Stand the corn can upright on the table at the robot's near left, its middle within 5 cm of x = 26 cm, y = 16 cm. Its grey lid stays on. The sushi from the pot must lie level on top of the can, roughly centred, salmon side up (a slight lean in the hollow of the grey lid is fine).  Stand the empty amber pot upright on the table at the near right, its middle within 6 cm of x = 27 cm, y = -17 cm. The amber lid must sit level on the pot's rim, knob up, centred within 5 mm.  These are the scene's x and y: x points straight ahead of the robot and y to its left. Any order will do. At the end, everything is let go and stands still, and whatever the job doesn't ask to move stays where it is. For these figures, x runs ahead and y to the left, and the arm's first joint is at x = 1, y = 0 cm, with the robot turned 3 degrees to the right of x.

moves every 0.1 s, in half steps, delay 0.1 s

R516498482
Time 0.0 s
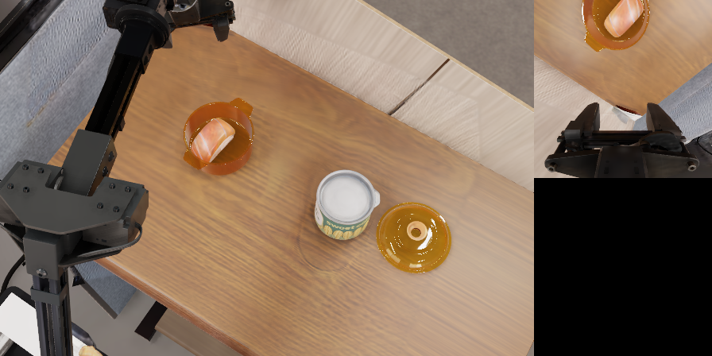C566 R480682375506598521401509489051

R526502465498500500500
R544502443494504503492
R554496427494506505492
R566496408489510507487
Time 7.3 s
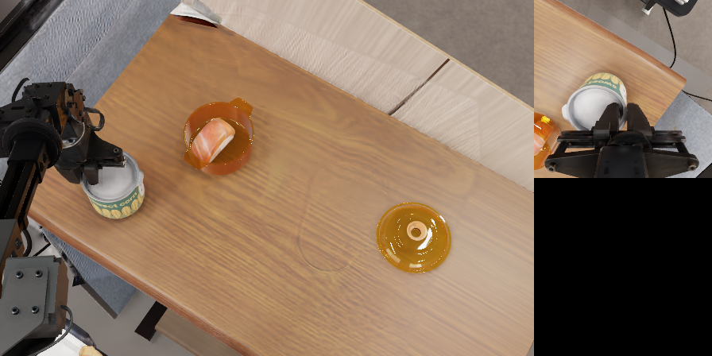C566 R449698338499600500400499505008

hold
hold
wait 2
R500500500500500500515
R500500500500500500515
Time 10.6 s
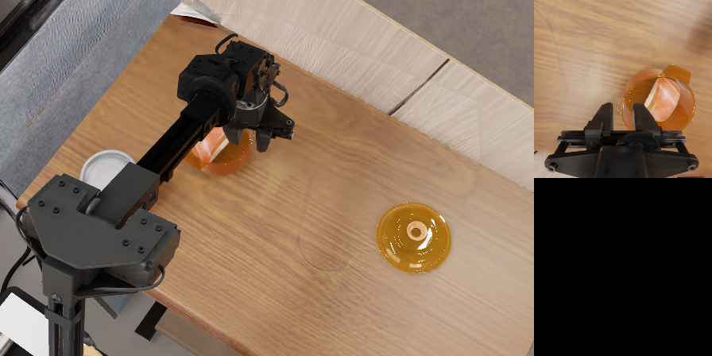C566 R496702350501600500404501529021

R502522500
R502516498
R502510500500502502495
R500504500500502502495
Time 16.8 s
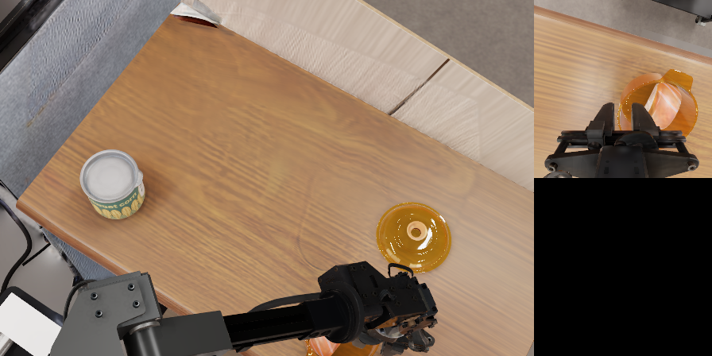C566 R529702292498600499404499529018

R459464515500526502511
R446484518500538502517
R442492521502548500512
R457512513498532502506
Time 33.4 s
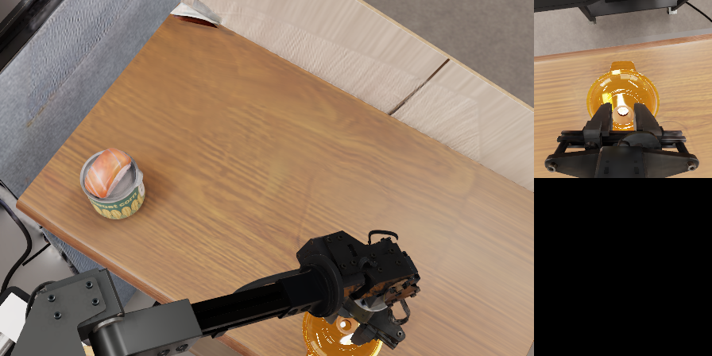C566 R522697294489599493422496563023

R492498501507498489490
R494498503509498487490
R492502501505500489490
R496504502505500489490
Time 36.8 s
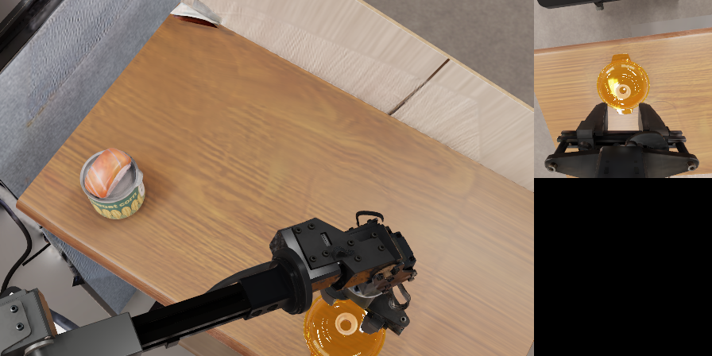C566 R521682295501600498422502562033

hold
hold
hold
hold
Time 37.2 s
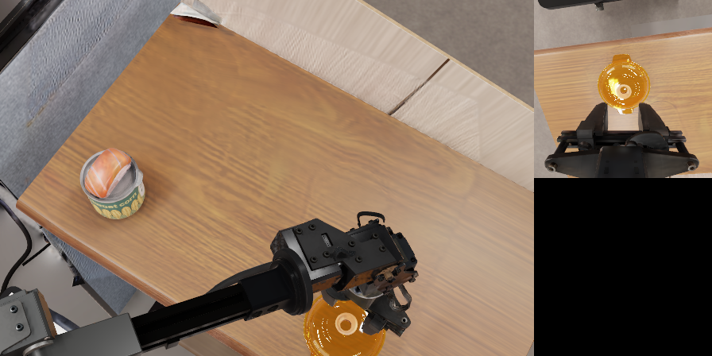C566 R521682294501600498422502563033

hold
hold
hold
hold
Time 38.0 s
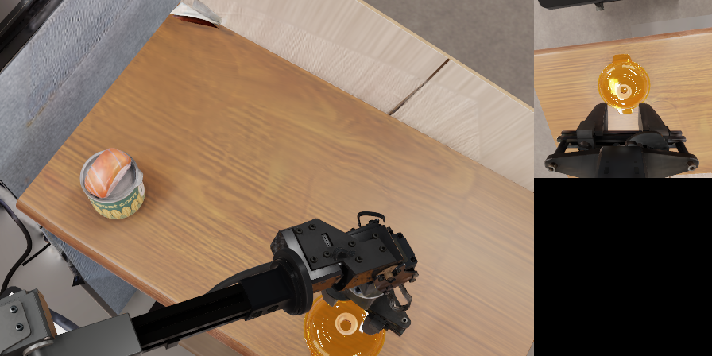C566 R522682294501600498422502563033

hold
hold
hold
hold
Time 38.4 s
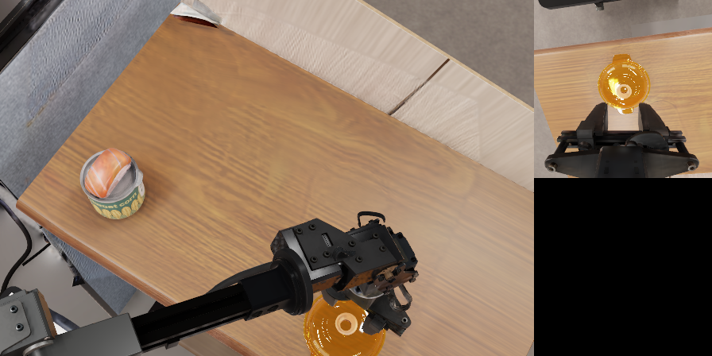C566 R522682294501600498422502563033

done
